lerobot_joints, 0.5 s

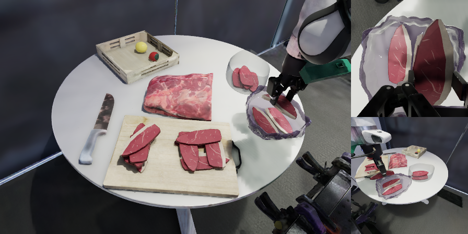R joints -10 7 -5 -146 0 153 8, 439 -117 136, -1 -1 -100, 35 94 -2, 56. Camera 227 501 606, 54 -46 -71, -62 -78 3
{"j1.pos": -9.8, "j2.pos": 6.7, "j3.pos": -4.7, "j4.pos": -146.5, "j5.pos": -0.4, "j6.pos": 153.4, "j7.pos": 8.0, "grip.pos": 63}

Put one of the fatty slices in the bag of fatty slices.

{"j1.pos": -14.1, "j2.pos": 20.2, "j3.pos": -4.0, "j4.pos": -141.5, "j5.pos": 4.8, "j6.pos": 161.7, "j7.pos": 4.9, "grip.pos": 30}
